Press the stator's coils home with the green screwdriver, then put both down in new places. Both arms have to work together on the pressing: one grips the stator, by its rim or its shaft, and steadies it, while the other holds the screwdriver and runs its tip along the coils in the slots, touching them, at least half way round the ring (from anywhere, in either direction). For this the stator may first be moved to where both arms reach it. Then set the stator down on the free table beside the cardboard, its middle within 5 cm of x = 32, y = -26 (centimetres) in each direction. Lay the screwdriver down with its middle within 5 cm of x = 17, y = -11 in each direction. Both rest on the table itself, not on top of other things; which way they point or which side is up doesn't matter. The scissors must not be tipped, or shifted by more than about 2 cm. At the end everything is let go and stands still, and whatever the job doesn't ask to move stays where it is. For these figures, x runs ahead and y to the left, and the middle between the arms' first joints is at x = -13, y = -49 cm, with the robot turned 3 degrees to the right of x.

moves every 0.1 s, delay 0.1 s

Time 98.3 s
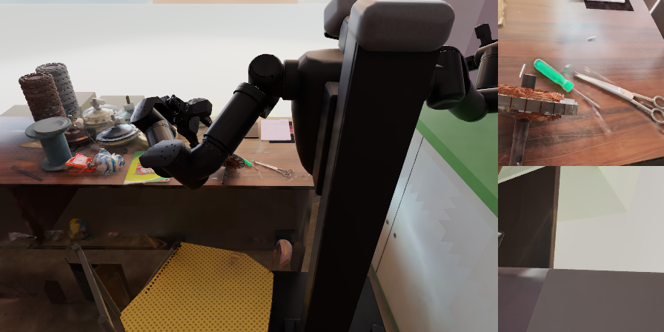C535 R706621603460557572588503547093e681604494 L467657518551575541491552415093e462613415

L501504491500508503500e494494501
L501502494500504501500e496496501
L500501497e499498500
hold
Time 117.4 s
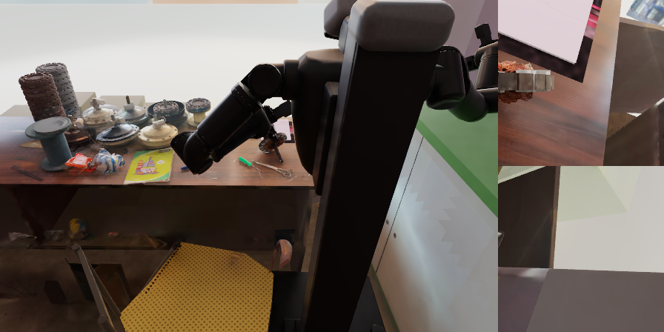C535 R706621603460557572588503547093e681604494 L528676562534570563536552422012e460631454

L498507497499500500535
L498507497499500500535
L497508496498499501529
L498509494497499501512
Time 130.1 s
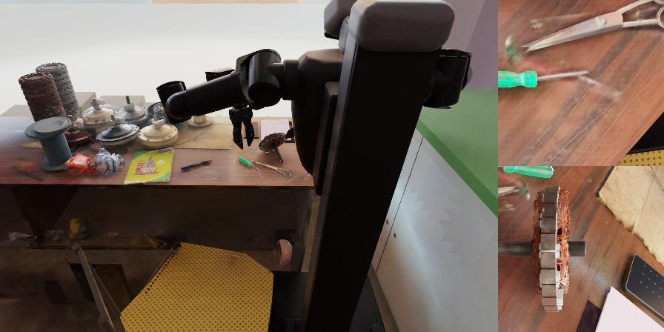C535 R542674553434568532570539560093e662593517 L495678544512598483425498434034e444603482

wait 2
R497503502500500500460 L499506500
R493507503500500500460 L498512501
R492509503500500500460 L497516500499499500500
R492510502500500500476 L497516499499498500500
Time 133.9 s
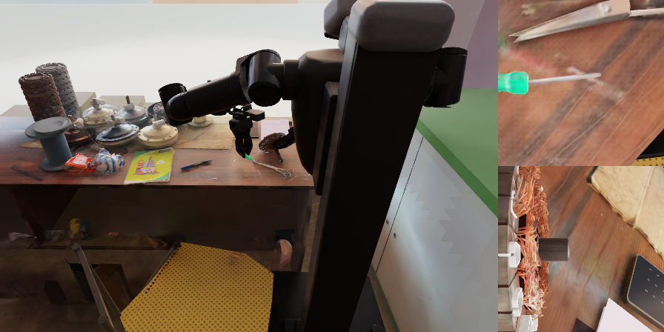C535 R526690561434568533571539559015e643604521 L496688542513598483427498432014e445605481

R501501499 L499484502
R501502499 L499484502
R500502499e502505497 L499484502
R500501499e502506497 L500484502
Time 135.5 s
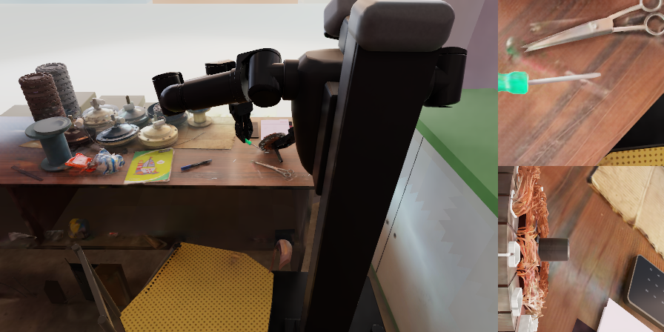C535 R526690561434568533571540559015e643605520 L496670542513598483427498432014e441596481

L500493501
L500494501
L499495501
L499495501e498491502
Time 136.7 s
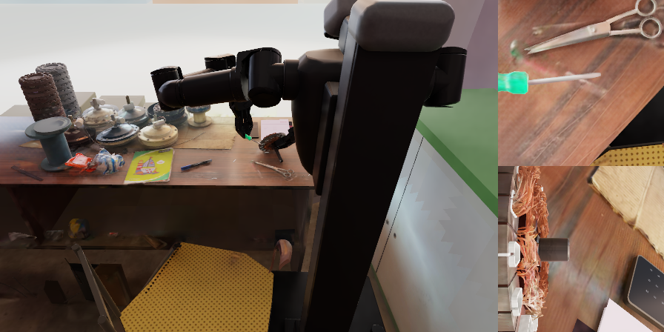C535 R526690561434568533571539559015e644606520 L496665542513598483427498432014e440592482

L500497500
L499498500
hold
hold
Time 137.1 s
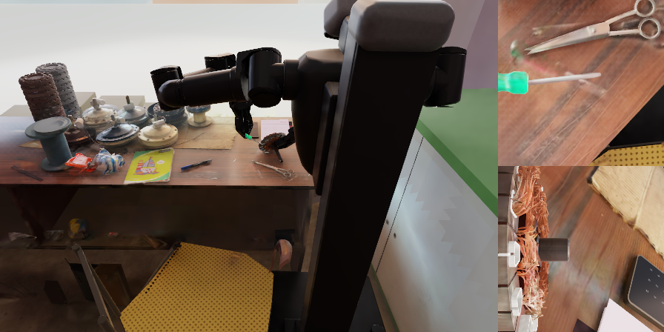C535 R526690561434568533571540559015e644606520 L496664542513598483427498432014e440592482

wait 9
L501500505501500499490e501501501
L503500517507501498490e501503501
L504501532514504497490e502504502
L506499543519506496490e502506502
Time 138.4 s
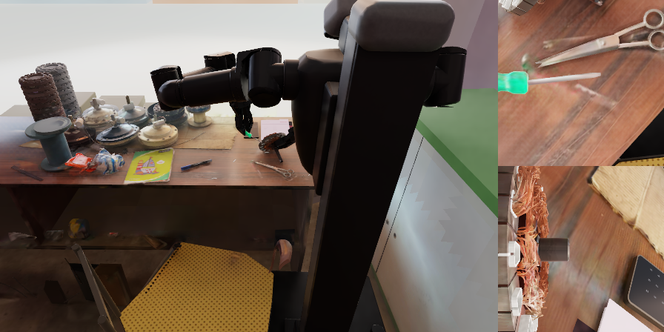C535 R526690561434568533571540559015e644606520 L496664548514599492426505433014e440592482

L508496550522507495490e503507503
L510492553524510494490e503508502
L511488551525512494490e503509502
L511486546524513495490e503509501
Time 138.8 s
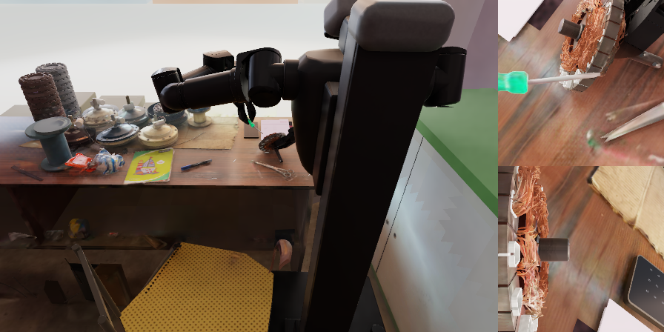C535 R526690561434568533571540559015e644606520 L500660569523595523419532451014e441595483

L510487537521514495490e504510501
L509490527518514495490e504510500
L507494518515514496490e503509499
L505498509511514497490e503509500
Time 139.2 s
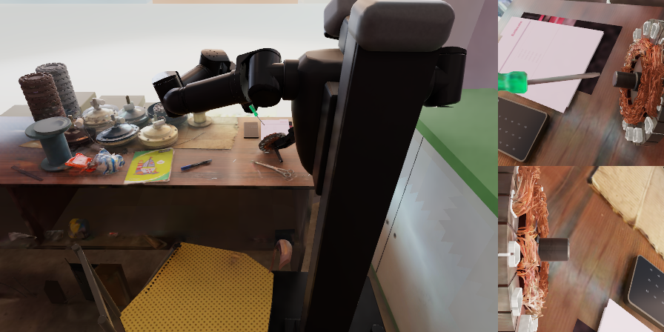C535 R526690561434568533571540559015e644606520 L505655584537582545414548482014e443598483

L502502503508512498490e503508500
L500504500505509498490e502507499
L499505497502506499490e502505499
L499504498501503499490e501504499
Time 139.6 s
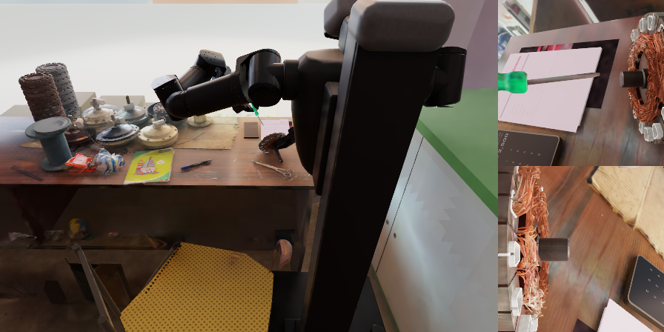C535 R526690561434568533571540559015e644606520 L506654585547575546414552502014e444601483

L500503499e501502499
L499503499
L499503499
L499503499
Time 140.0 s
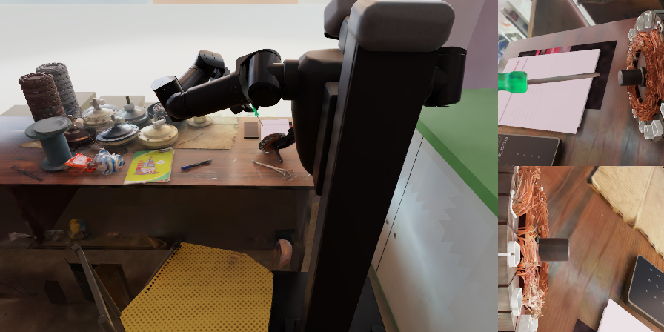C535 R526690561434568533571540559015e644606520 L506655585548574546415552505014e444601483

L499503499
L500502499
hold
hold
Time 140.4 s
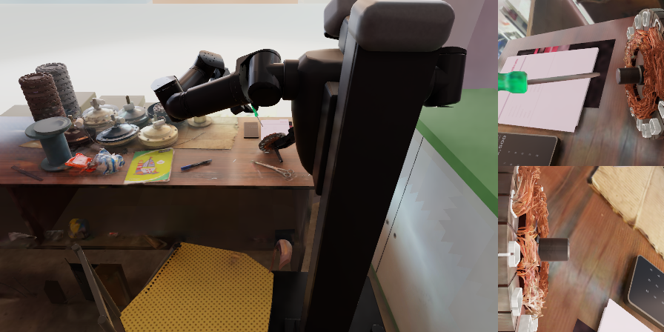C535 R526690561434568533571540559015e644606520 L506655585548575546415552504014e444602483

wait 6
L503504498
L506509496
L509512493
L510511493
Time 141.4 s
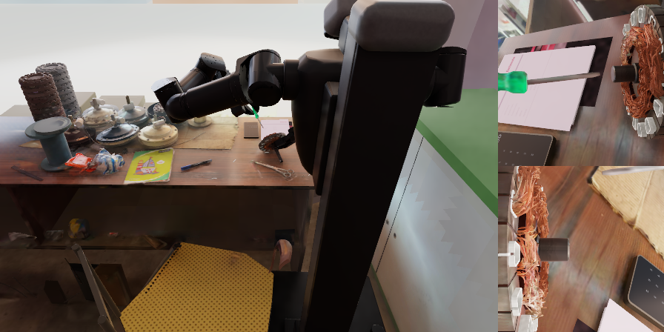C535 R526690561434568533571540559015e644606520 L507658584548575546415552504014e444602482

L507507495
L506507495
L507509495
L509511493
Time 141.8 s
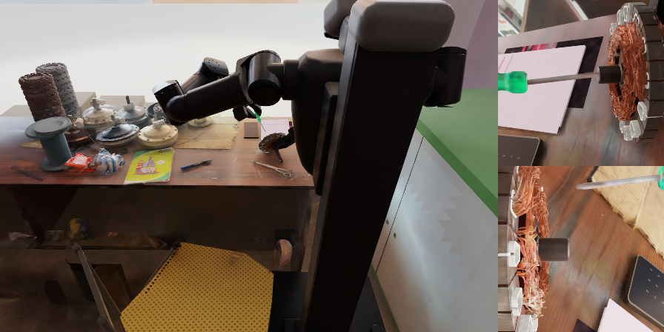C535 R526690561434568533571540559015e644606520 L510661582548575546415552504014e444604481

L510511493
L507507495
L505505493
L505505491
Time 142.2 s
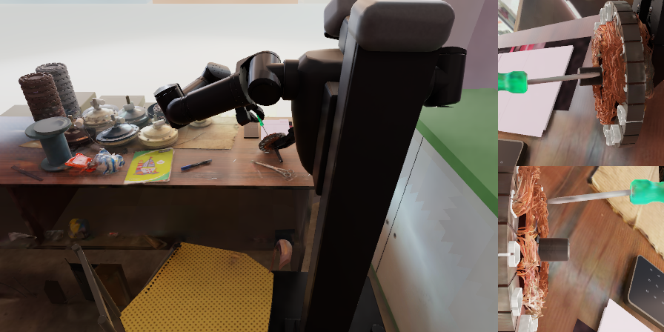C535 R526690561434568533571540559015e644606520 L512665580548575546415552504014e444605479

L504506489
L504506490
L507501496
L513498497
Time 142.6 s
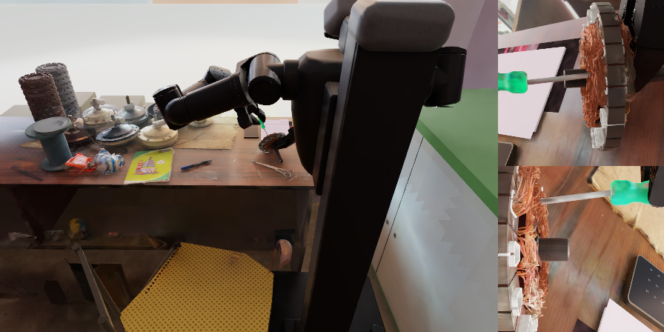C535 R526690561434568533571540559015e644606520 L514666578548574547415552504014e444605477

L516496498
L518497499
L519499501
L518500502
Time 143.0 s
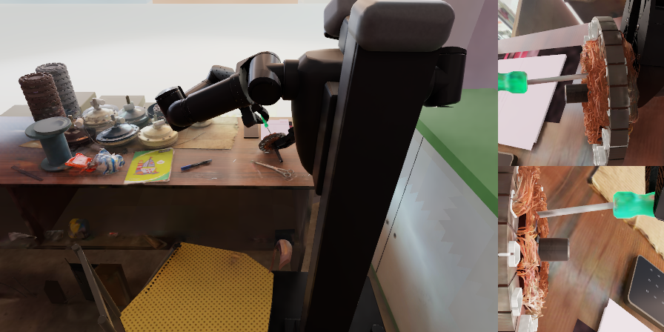C535 R526690561434568533571540559015e644606520 L518665579547575547414552503014e445608479

L516502503
L515505504
L514506504
L512507504
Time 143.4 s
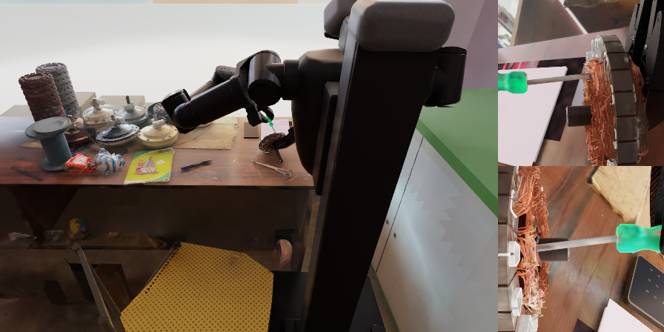C535 R526690561434568533571540559015e644606520 L523666581547574547415552504014e449612482

L511509505
L510510505
L507511505
L505513505
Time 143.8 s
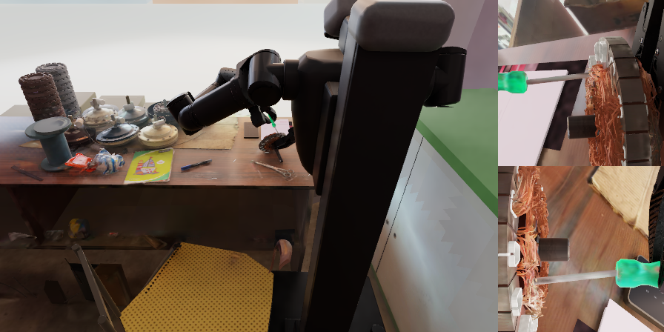C535 R526690561434568533571540559015e644606520 L526668585548574547415552504014e452615486

L504513505
L502513504
L500514503
L498514503
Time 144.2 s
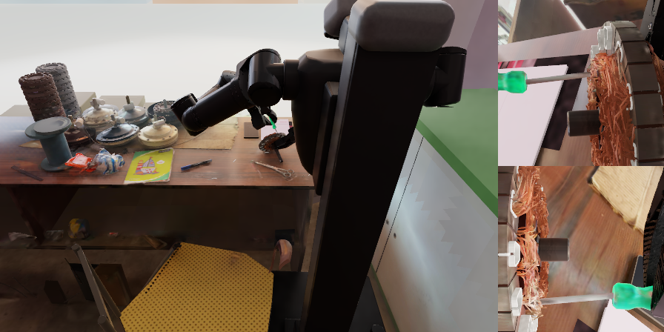C535 R526690561434568533571540559015e644606520 L527673588548574547415552504014e455616488

L496514502
L493514500
L493513499
L491512498
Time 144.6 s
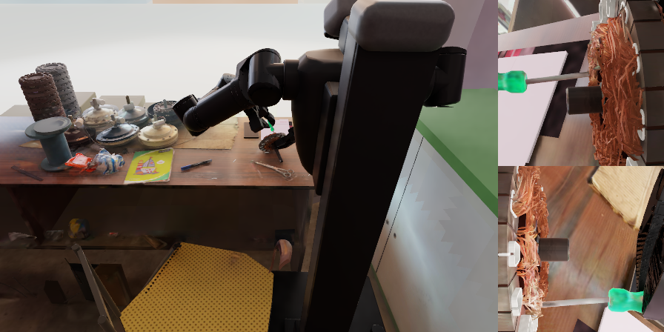C535 R526690561434568533571540559015e644606520 L525677590548574547415553504014e455617488

L488512497
L487512496
L486510494
L486508493
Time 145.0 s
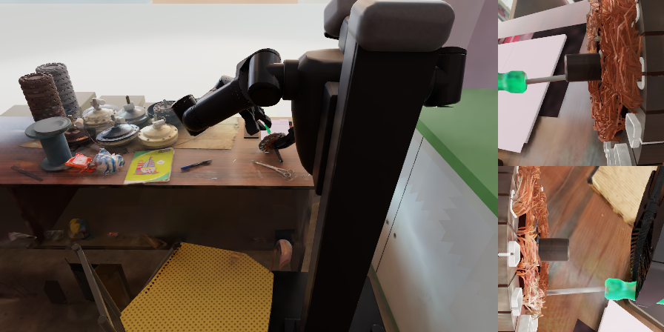C535 R526690561434568533571540559015e644606520 L521680590549574547415553505014e455616488

L486508492
L487505491
L488503490
L490502491
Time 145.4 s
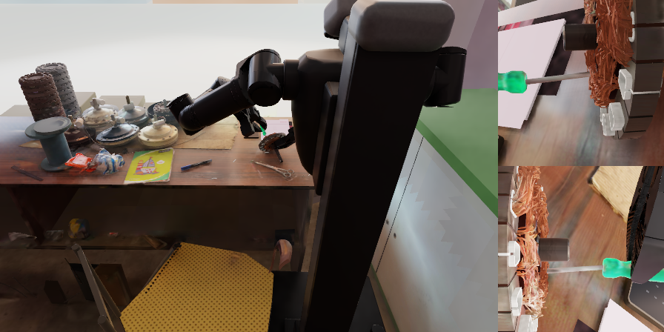C535 R526690560434568533571540559015e644606520 L515681588548574547415553504014e452615486

L493502492
L494500491
L495499491
L496499492
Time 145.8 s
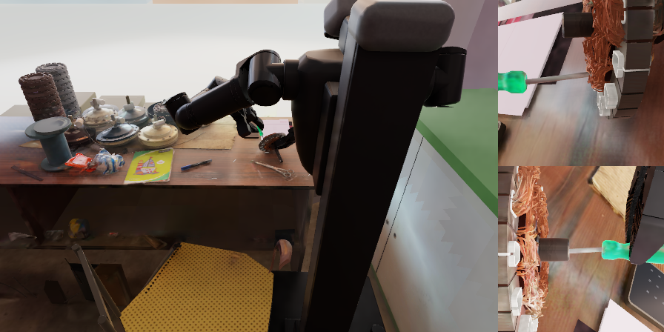C535 R526690560434568533570540559015e644606520 L512680586548574547415552504014e450613483

L497499492
L498499492
L498500493
L499501494
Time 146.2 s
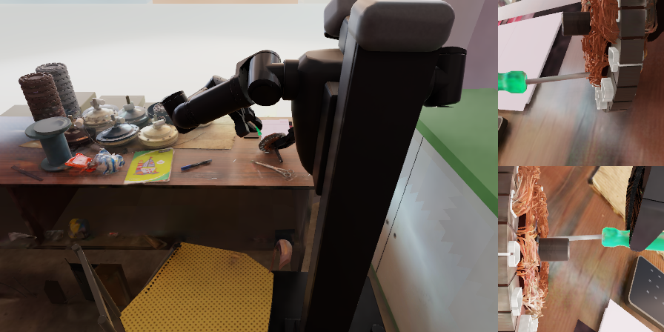C535 R526690560434568533570540559015e644606520 L510679584548574547415552504014e448611482

L498497491
L497493488
L497492487
L499497491
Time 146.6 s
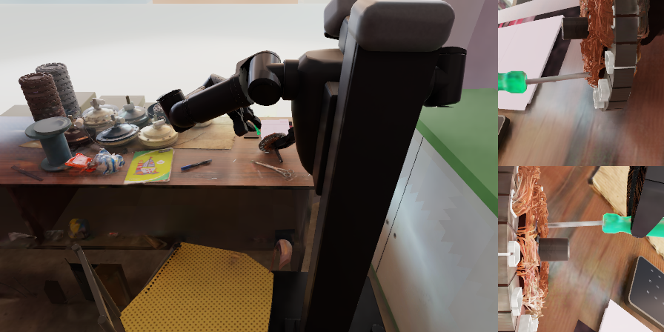C535 R526690560434568533570540559015e644606520 L509677582548574547415552504014e446609480

L501501495
L501502496
L501502496
L501502496
L501502496
L502502497
L502502497
L501502497
L501502497
L501502497
L501502498
L501502498
L501502498
L501502498
L501502498
L501502498
L498498501
L495494504
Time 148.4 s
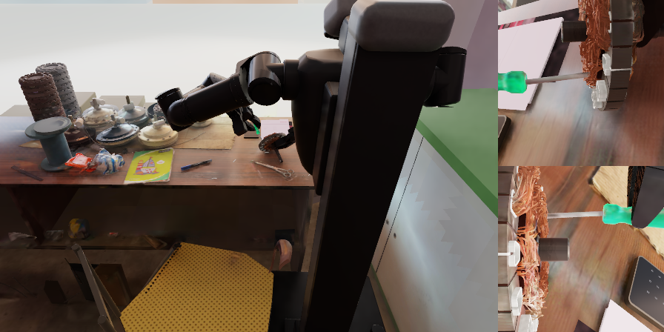C535 R526690560434568533570540559015e644606520 L509676581548574547415552504014e445607479

L492491508
L490489511
L488486515
L488484517
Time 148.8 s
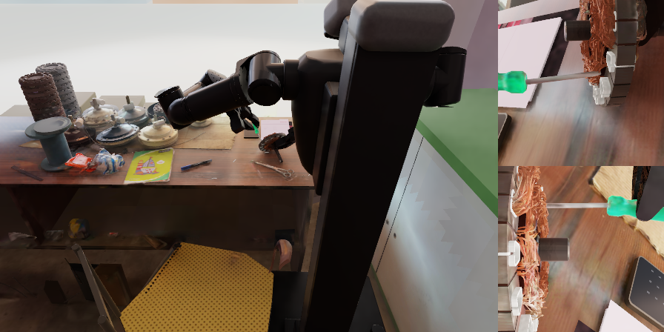C535 R526690560434568533570540559015e644606520 L507674581549575544415552505014e445607481

L488484517
L488484516
L492488513
L495492510
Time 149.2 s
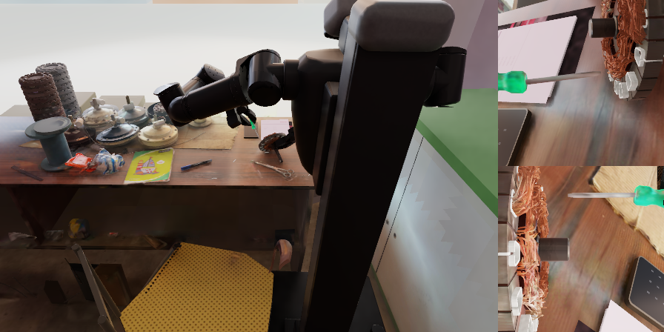C535 R526690560434568533570540559015e644606520 L503670584549575544415552504014e445605483

L498495507
L498495507
L498495507
L498495507
L498496506
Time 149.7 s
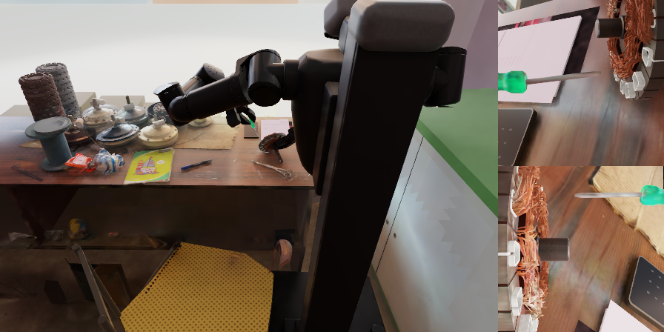C535 R526690560434568533570540559015e644606520 L503670585549575545415552504014e446605483

L498497504
L499498502
L499499502
hold
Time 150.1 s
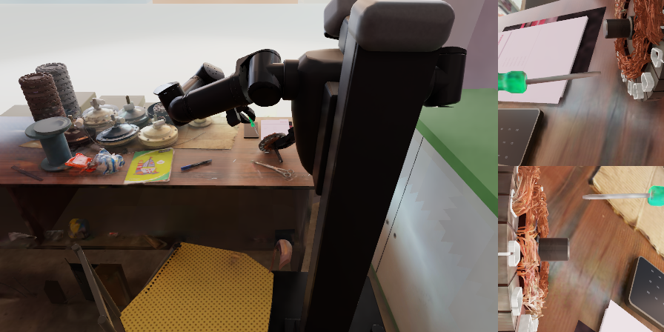C535 R526690560434568533570540559015e644606520 L503669586548575546415552504014e446605483

hold
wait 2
L498503497498499501490e499500499
L491509489495496501490e498498496
L481518479490493502490e495496491
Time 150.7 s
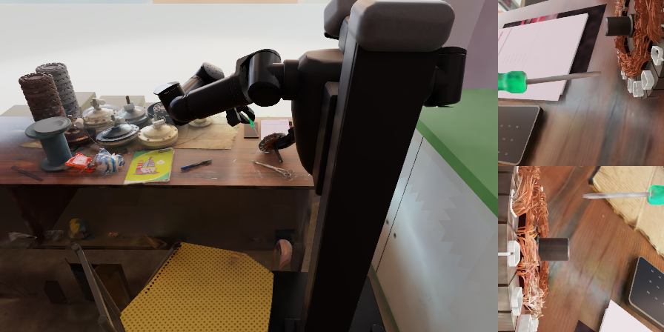C535 R526690560434568533570540559015e644606520 L502670586547576545415552502014e445605483

L471526467485491504490e493494488
L465529458481490505490e492493487
L462529449478489506490e492491485
L461526443477489507490e491489485
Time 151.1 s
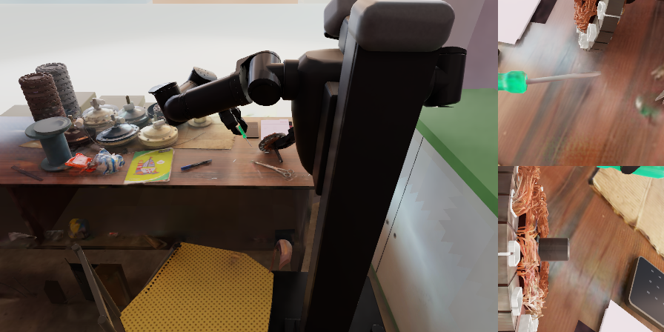C535 R526690560434568533570540559015e644606520 L491679571538587532413545479014e443603479

L462521440476490507490e491487485
L465515440477492507490e492487488
L469509445479493506490e493488489
L475505452482495505490e495489492
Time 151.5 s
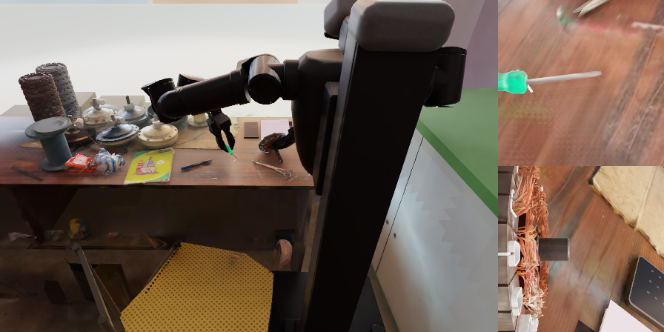C535 R526690560434568533570540559015e644606520 L477686547527596505415526455014e440598473

L480502464486497504490e496491494
L488500478492498502490e498494497
L494501491497499501490e499497498
L498501497
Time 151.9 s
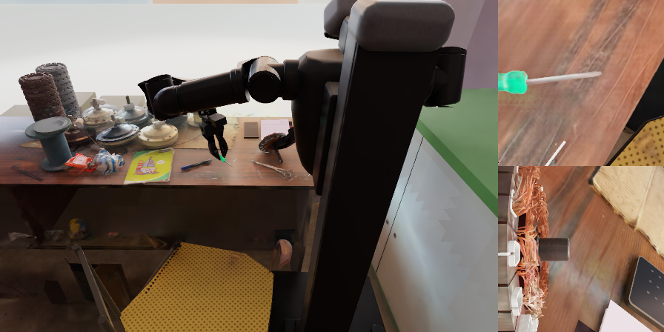C535 R526690560434568533570540559015e644606520 L471687535523597490416515448014e438595471

L499500499
hold
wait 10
R501495501 L500501500
R501489501 L500503500
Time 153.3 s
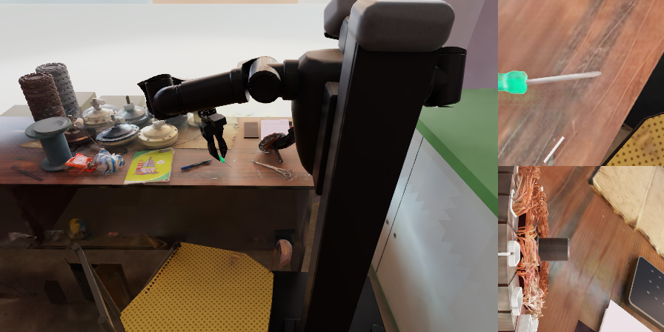C535 R526690560434568533571540559015e644606520 L470687534523597489416514448014e438595471

R500484502 L500504500
R497479506 L500504500
R495473508503500502490 L500504501
R492470511504500503490 L501504501
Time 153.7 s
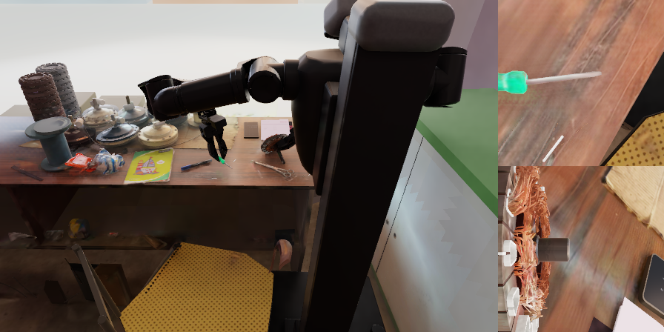C535 R529689557437571531572539558015e645605520 L470688534522597489416514448014e439596471

R485469515504501504490 L501505500
R481471517503501504490 L500507500
R479472517503500504490 L500508500
R478475518504500504490 L501506501
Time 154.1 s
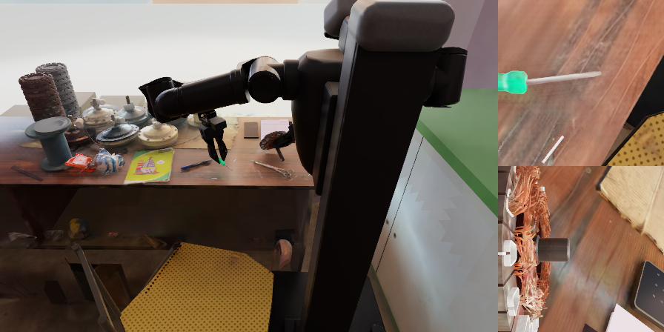C535 R526686558437572530572539558015e644603521 L470691534522597489416513448014e439597471

R477478519504501504490 L501504501
R477481517503501503490 L500503501
R477481517503500503490 L500503501
R477481518504500504490 L500503501
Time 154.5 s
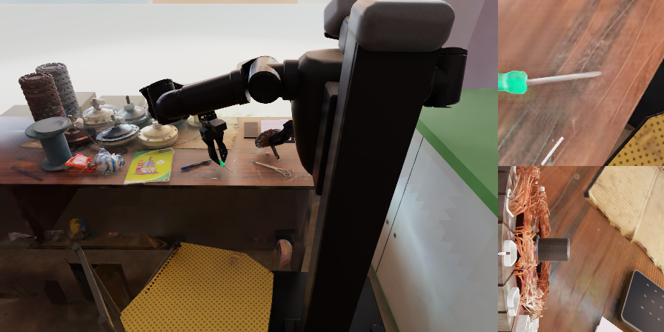C535 R521685560437572530572538559015e639603523 L470692534522597489416514448014e440599472

R477480519504501504490 L500503501
R477481518503501504490 L500503501
R477481517503500504490 L501503501
R479486516503500504490 L501505500
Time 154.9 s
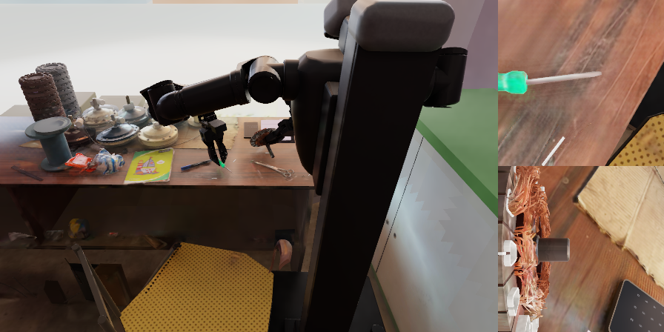C535 R516685562437572530571538559015e634603523 L470693534522597489416514448014e440600472

R481490515503501504490e488507498 L500507500
R483493514503501504490e489509497 L500507500
R486496511502501504490 L501506501
R489496511503501504490 L501506501
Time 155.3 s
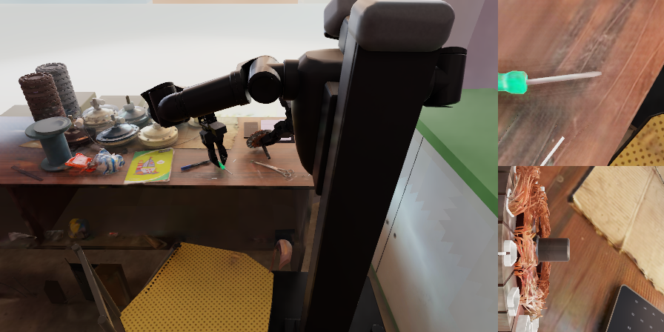C535 R512689564436571530571538560015e629606523 L470696534522597489416513448014e441601472

R491497511503501503490 L501506501
R492496509502501503490 L501504501
R495498507 L500503500
R497501506 L500502500
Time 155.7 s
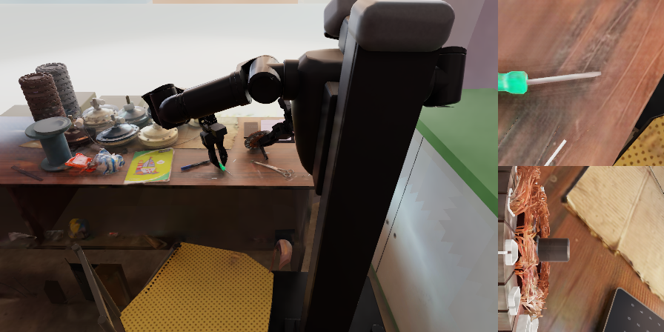C535 R510690566435569531570539560015e627608522 L470697535522597489416514448014e441603472

R499501505502501500537 L500502499500500500525
R500501504501501500537e500507496 L500503499500500500525
R499498504501500500531e501506497 L500502499500500500521
R497492508502501502513 L501501500500500500509
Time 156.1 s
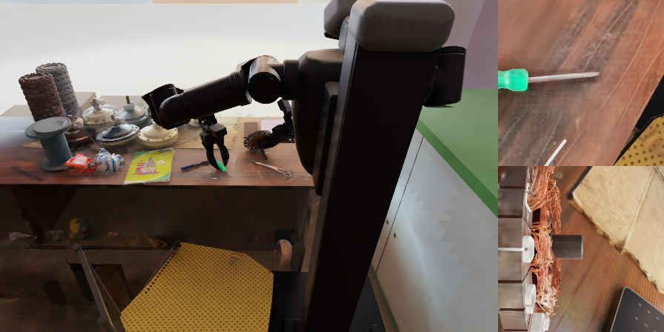C535 R510692565435570531570539560043e627609521 L470697534522597490416514448033e441603472

R501488507 L500495500
R506486503 L500488500
R507485500 L499484500
R507484501 L499485501
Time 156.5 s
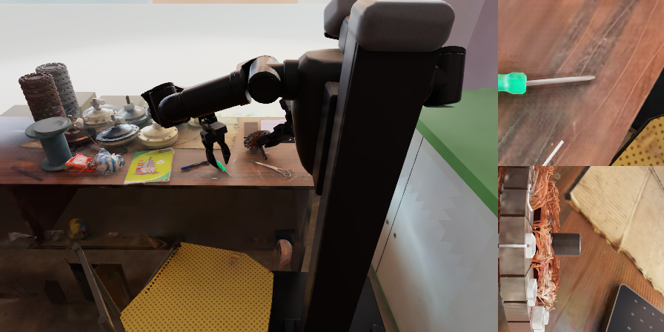C535 R512690565435569532570539560050e630610521 L471695534523597489416514448038e440601472

R506483501 L499485500
R507484501 L499485500
R507484500 L498485500
R506486501 L499488500
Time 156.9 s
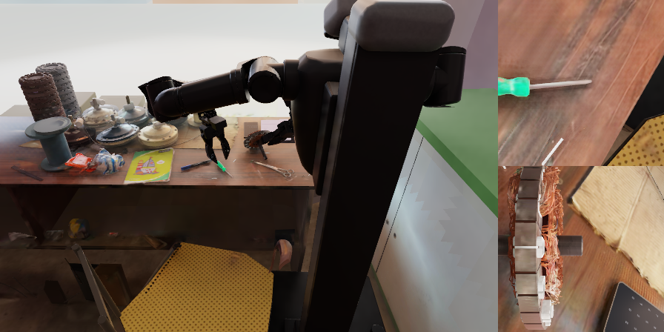C535 R515686563435569532570539560050e635608521 L471689534523597489416514448038e439596471

R505485502 L499487501
R506484501 L499486500
R507484501 L499484501
R507484501 L500485500
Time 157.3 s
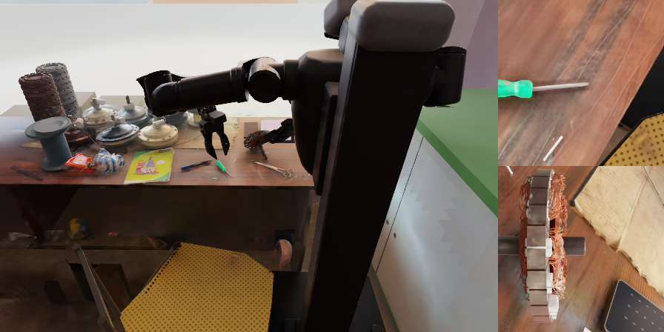C535 R519682561435569532570539560050e640606521 L470683534523597489416514448038e437591471

R507484501 L499485500
R507484501 L499485500
R507484500 L499485501
R505485501 L500487500
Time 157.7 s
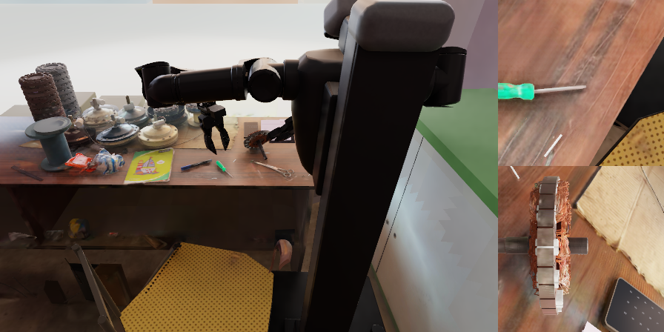C535 R523679559435569532570539560050e644605520 L470678534523597489416514448038e436585471

R501489503 L500493500
R499492505 L499498500
R498494505
R498494506
